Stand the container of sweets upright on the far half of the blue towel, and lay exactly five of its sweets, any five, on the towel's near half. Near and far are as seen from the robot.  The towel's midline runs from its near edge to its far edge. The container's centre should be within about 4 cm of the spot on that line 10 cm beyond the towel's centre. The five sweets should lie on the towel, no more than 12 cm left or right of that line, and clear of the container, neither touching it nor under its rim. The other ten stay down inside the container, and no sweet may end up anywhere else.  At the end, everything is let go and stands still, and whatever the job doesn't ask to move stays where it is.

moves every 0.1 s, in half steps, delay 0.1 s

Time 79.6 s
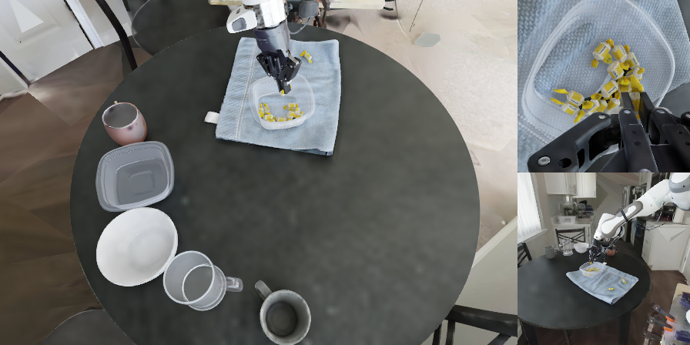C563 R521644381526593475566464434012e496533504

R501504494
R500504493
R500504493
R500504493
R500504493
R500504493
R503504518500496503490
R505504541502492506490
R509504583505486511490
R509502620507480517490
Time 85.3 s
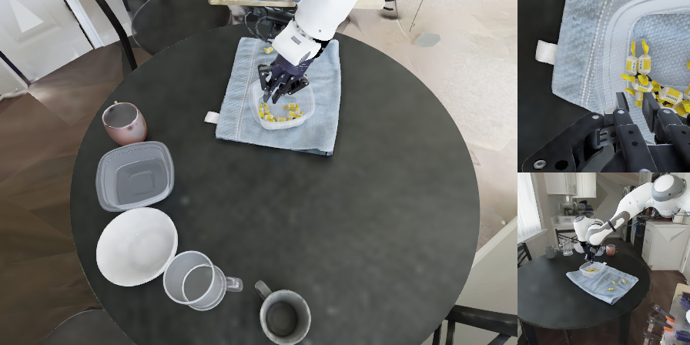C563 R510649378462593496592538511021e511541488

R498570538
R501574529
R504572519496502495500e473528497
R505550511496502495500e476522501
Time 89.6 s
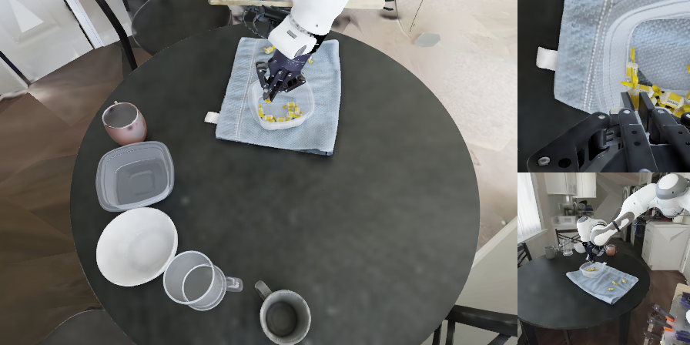C563 R509649380463593493593537507013e506540491

R502474523508496501490
R501472519508498501490
R501470514506498501490
R500474510
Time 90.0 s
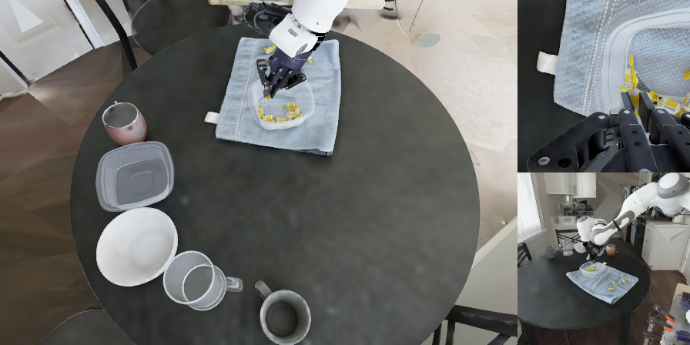C563 R509648382463593495592537509013e506539492

R499482506
R498494504
hold
R500506500
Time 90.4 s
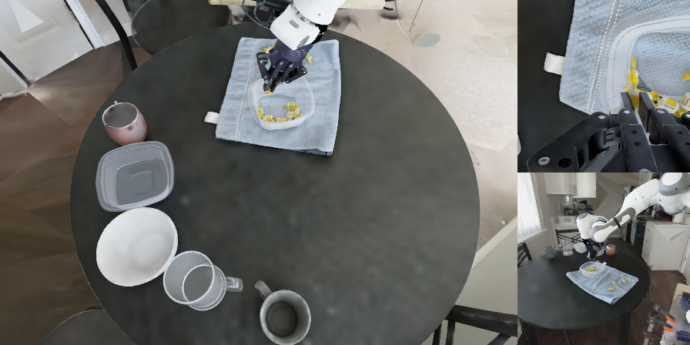C563 R509644383463593496592538510013e507536493

R500506497
R500504497
R501504494
R501504494
R501504494
R501504494
R501504494
R516504515502494496490
R532506534504486492490
R560506568507472485490
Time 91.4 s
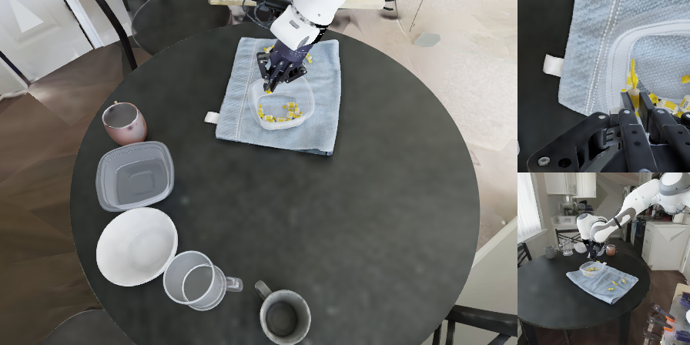C563 R510645384463593496592537512013e506536494

R580502595507462480490
R592498626509454479490
R597494647511448477490
R598500654512444479490e466438589
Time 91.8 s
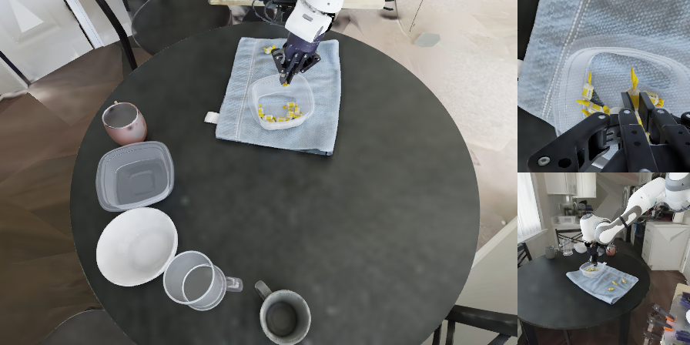C563 R523647395475597495592525529013e502532499

R594508652512442479490e464452583
R574536624511444477490
R555562596511446477490
R532582561509452479490
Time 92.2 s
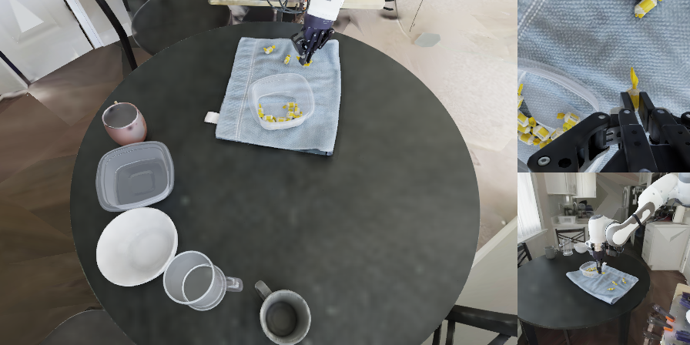C563 R536650414487599496583513555013e496528508

R522592531509458479490
R514584509506468481490
R513572498503474483490
R512550489499484488490
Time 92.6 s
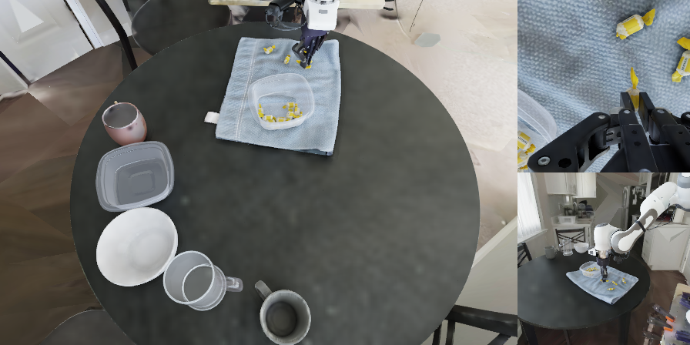C563 R539661422496600501571502570013e492532509

R508530484497490492490
R506518481498494497514
R503512480496494498514
R501506482497496500514
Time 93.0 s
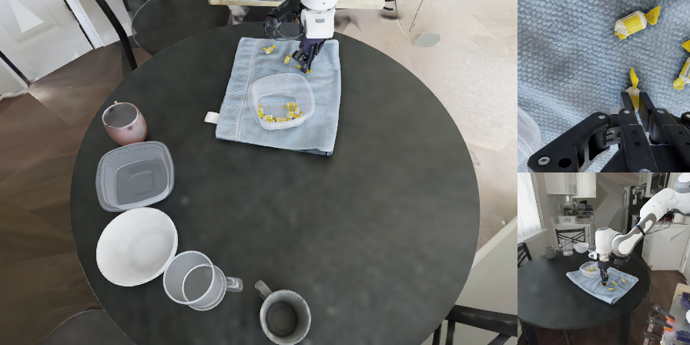C563 R540665422500600501568499573017e489537507

R500502483496496501506
R501482484494490502500
R501464484491482501500
R497436480488470504500e494476529
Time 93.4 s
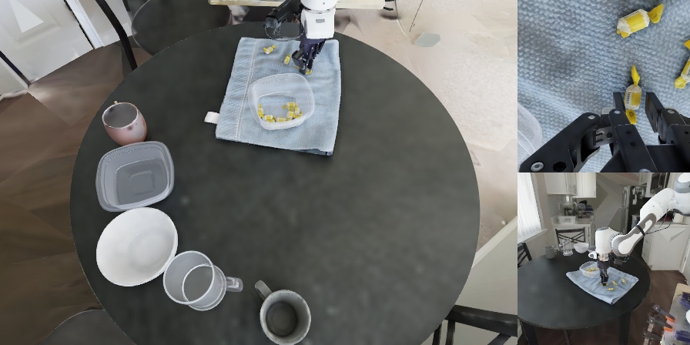C563 R540664421500600501567499574026e488537508

R490416480485462506500
R479416471484456509500
R472426461482452513500
R466452440482448513500
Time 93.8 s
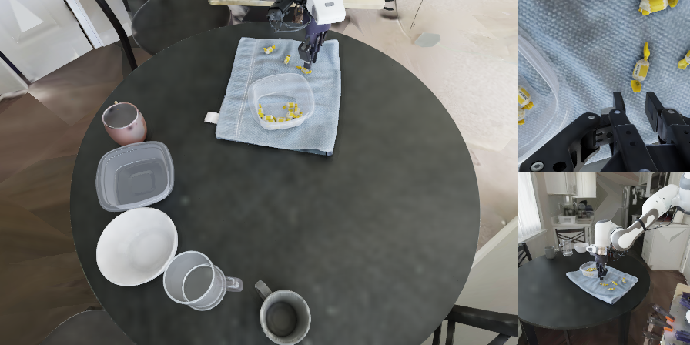C563 R541655417502600495556503583026e488535511

R464472420481444514500
R462486397482444513500
R465496382480444510500
R474506380483450507500
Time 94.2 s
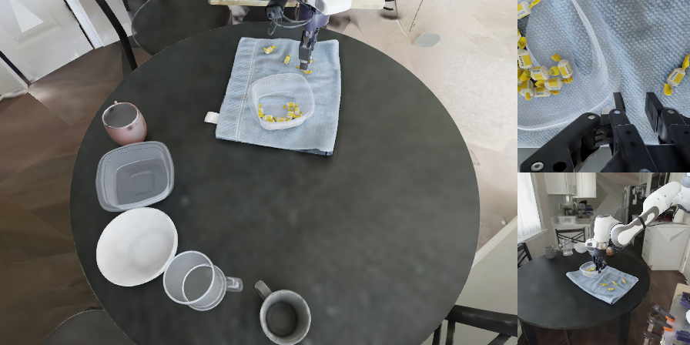C563 R535647406497599485529516594026e487534512

R482514387485454503500
R490516405488462501500e485570459
R494516420488470501500
R499514444492480499500
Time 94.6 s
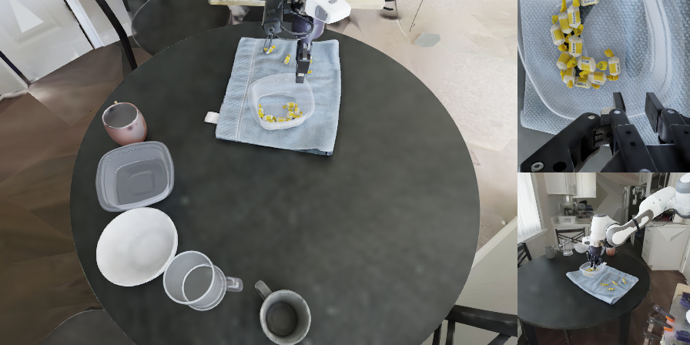C563 R531647393498598478508522597026e486539508

R502514462494488499500
R504510472496492501500
R505508479496494501500
R506506481
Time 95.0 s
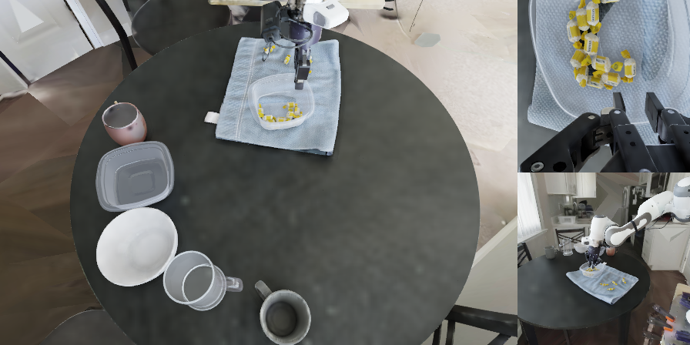C563 R530648390500597476503524597026e485543506

R504506482
R504506485
R503506488
R501504492
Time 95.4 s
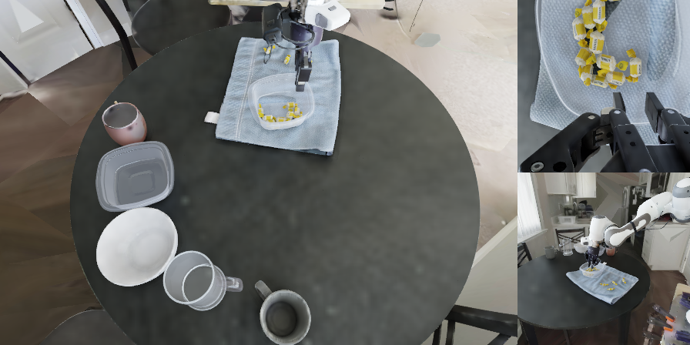C563 R531648388500597475501525597026e485544505

hold
hold
hold
hold
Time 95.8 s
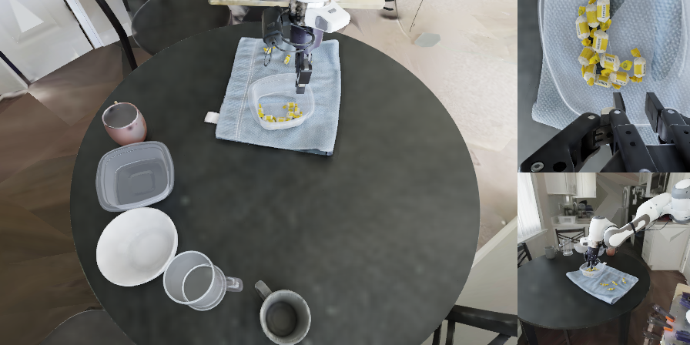C563 R531649387500597475501525597026e485546505

R500498503
R500498503
R500498503
R500498503
R500498503
R500498503
R485514503501502502500
R471530501501504502500
R468552501
R472566498500506500500
R486570495
R500570493
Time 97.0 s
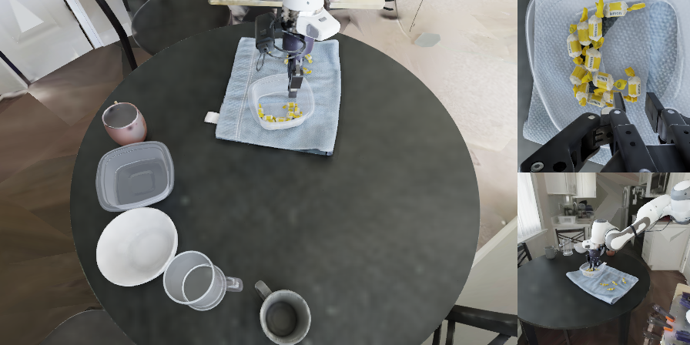C563 R526655388499597475501525597026e484547504

R507548490
R509528489
R506512488
R502504489
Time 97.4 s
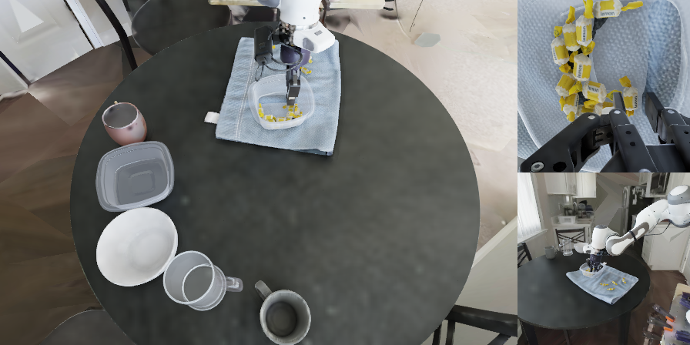C563 R526662388499597475501525597026e484551503

R501502492
R500504497
R500512500
R500522500
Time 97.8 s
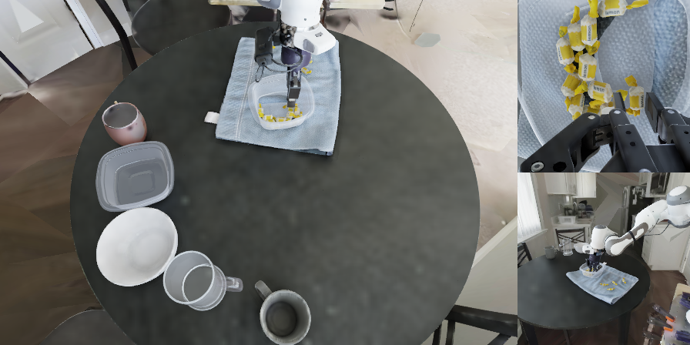C563 R526663387499597475503525597026e484552502

R500524500
R502524499
R503516500
R503510500
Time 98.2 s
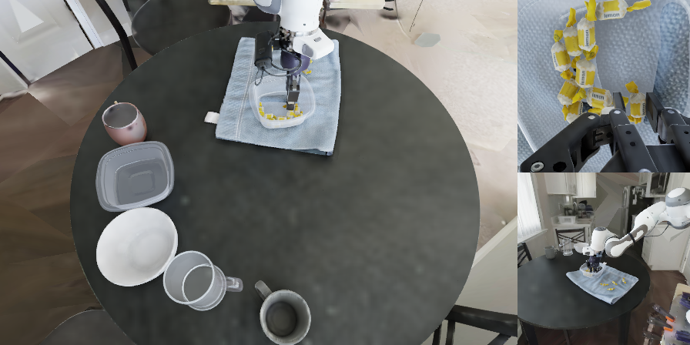C563 R526666387499597475503525597026e484553501

R502506503
R502506503
R502504503
R502504503
R502504503
R502504503
R502504503
R502504503
R502504503
R502504503
R502504503
R502504503502500499473
R502506503502500499474
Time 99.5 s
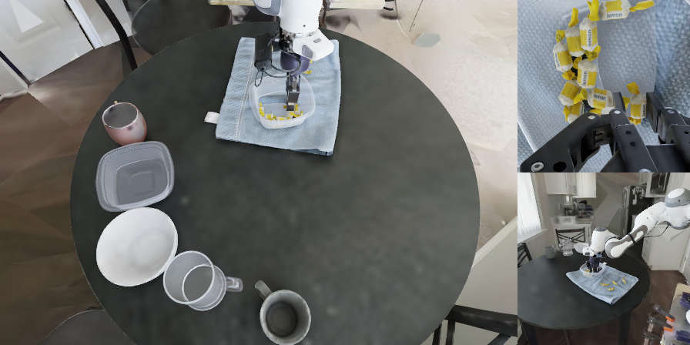C563 R526666387499597475504525597025e484554501

R502504503502500499476
R500502503500500500486
R500492503500500500487
R500484503500500500487
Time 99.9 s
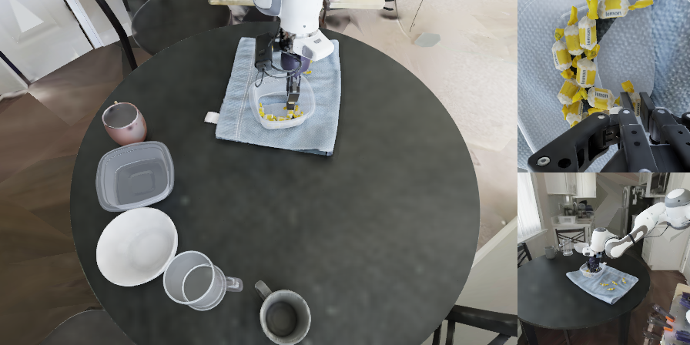C563 R526666387499597475504525597013e484554501

R500448503
R500410503
R498372504
R490346510
R483374517504498505490
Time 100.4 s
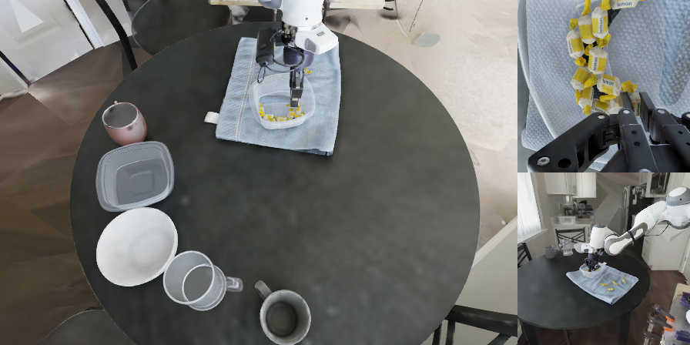C563 R528659384502596473505526596013e484552502

R481414524503496508490
R486454528506496508490
R490474527505496506490
R492478526505496504490
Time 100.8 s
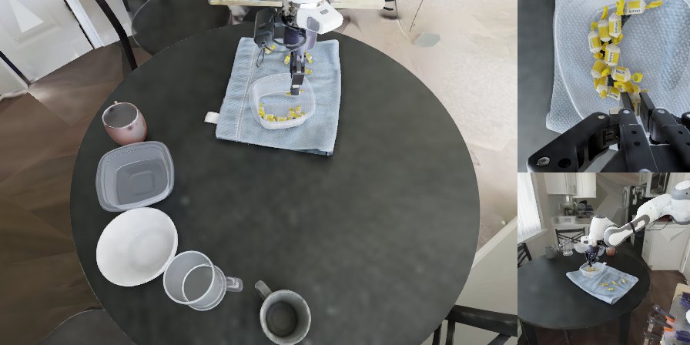C563 R527648384501596473505527596013e484547505

R491476521504498505490
R489476518
R489478513
R496486508
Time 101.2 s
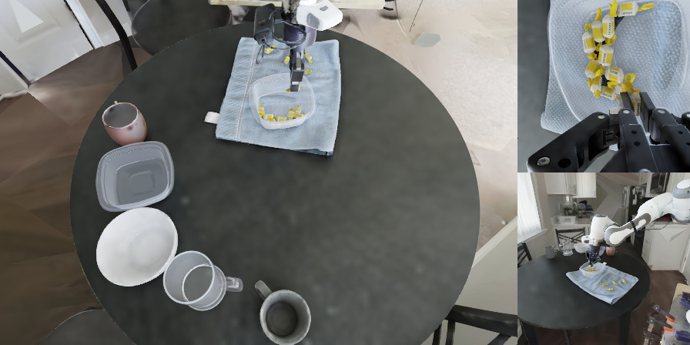C563 R527647386500597474504526597013e484545506

R500494503
hold
R502504496
R502504496
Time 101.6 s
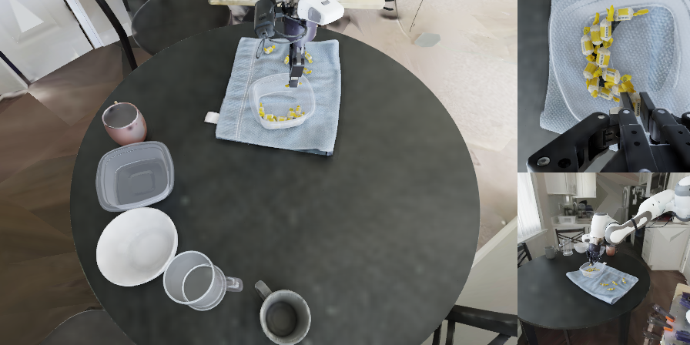C563 R526645387499597475503525597013e485542507

R501504494
R501504494
R501504494
R501504494
R501504494
R501504494
R490504520503506498490
R479504543506512495490
R461506586511522495490
R445504622514528495490
R434498657518534497490
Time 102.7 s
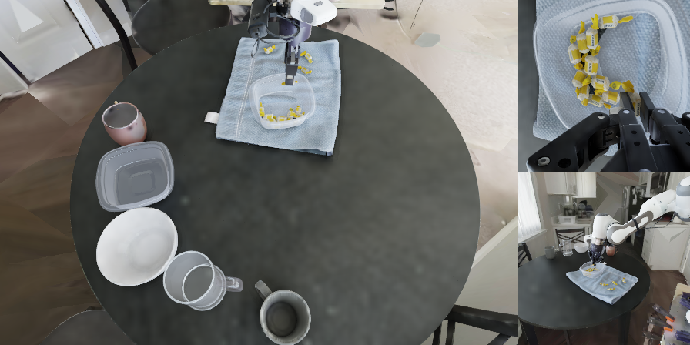C563 R524646391500597477508523597013e483542509

R425494679520538497490
R431520677524544499490
R437548668526546501490
R463578622524542502490e492490533
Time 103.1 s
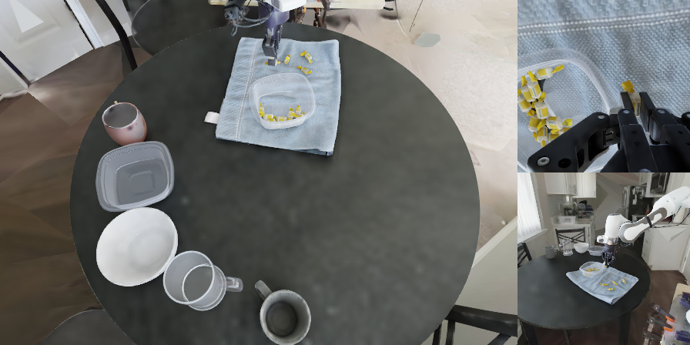C563 R512649414502599488529511595013e477538524

R482598577521536502490e491520491
R497586540514526502490
R504572512510518503490
R506546495504510502490
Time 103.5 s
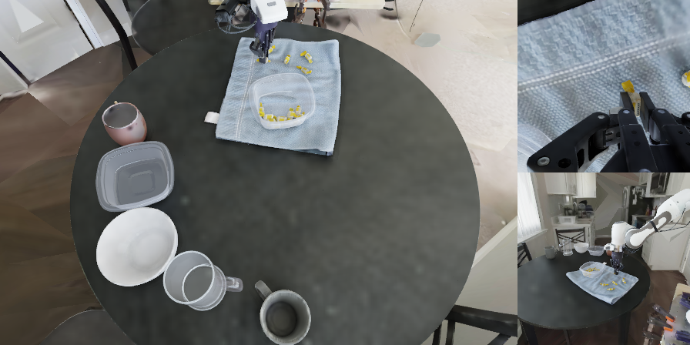C563 R508661428501600499545500589013e476538527

R501528487500506503490
R497516485498504504516
R493510488498502504516
R493504488498502504516
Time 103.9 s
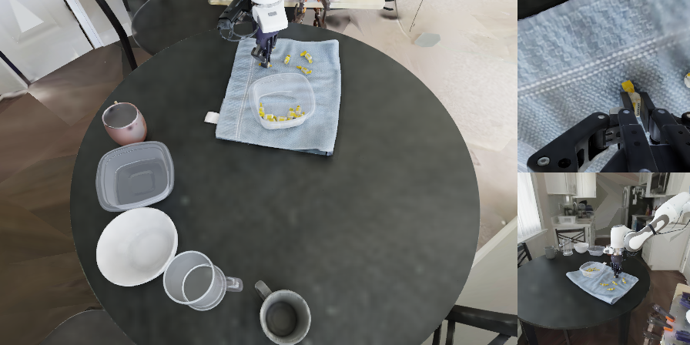C563 R509665428502600501548498588018e475540524

R493500488498502504507
R495480489
R497460490
R498426494498500504540
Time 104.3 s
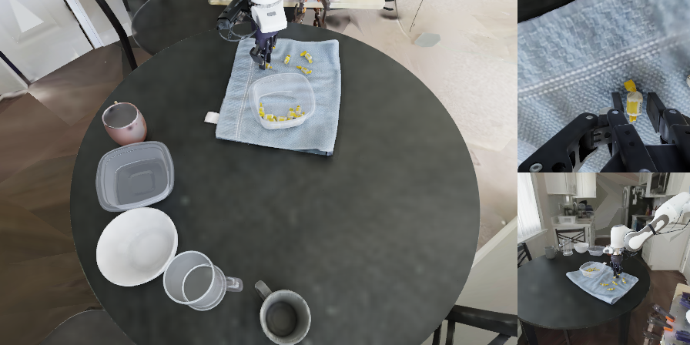C563 R509665427502600501548499588029e476540525

R495398504500502503540
R490376517501500504540
R487366529500498507540
R488368541500496507537
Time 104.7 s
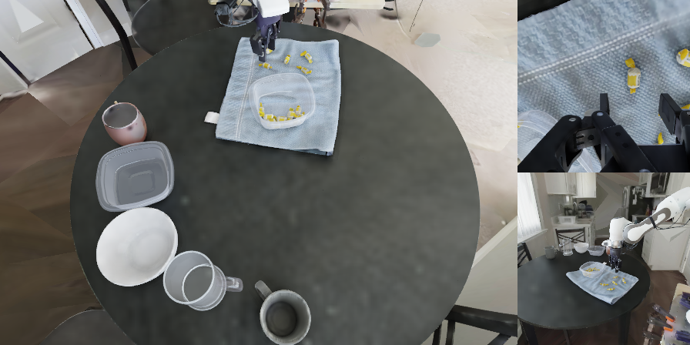C563 R510651425503600499550499587056e476536529

R490376547503496508527e530430575
R491398546503496508517
R494418542503496508507
R496454532504496505500
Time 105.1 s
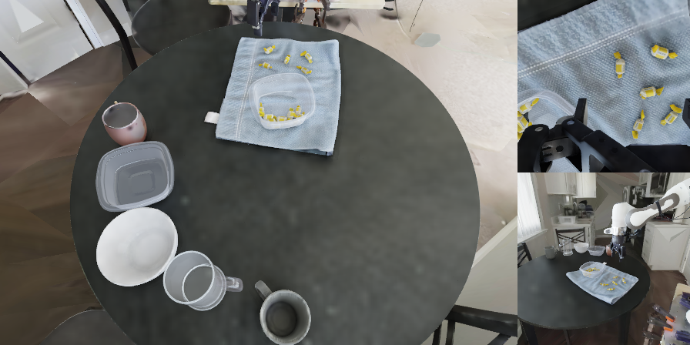C563 R509632428502600498550500587088e479529538

R497480527504498505500
R498496521
R499502518
R497500517
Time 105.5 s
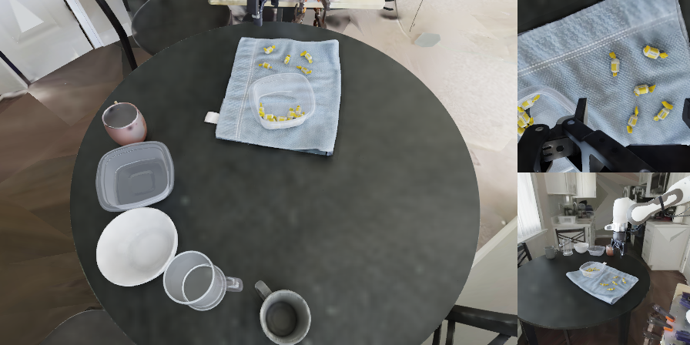C563 R509628429502600499550500587088e480526541

R496500515
R495498514
R495498511
R496498505
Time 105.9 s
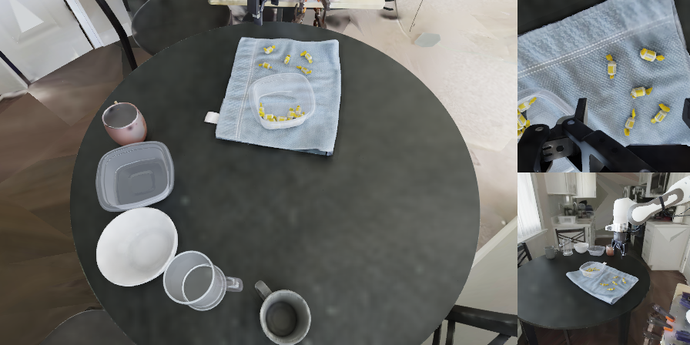C563 R509628431501600500549500587088e481526541

hold
hold
hold
hold
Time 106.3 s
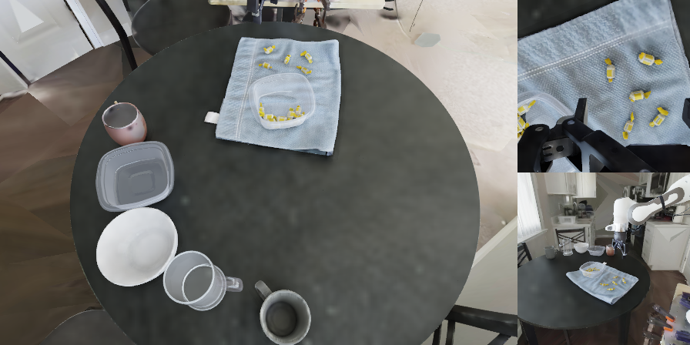C563 R508628432500600500549500587088e482524542

hold
hold
hold
hold
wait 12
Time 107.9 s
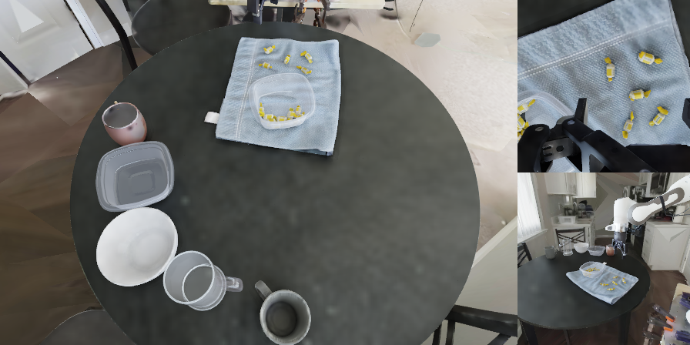C563 R508628432500600500549500587088e481525542

done
